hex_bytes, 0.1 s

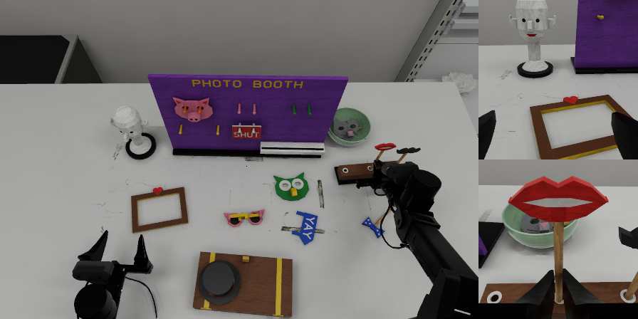R 375 821 448, -10 39 91, 100 3 9, 6. L -298 809 237, 5 11 99, 100 -2 -5, 88. Camera 908, -1 87 49, 100 1 0

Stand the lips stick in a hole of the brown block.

7ED80480A800800800FFF800800800800800800000
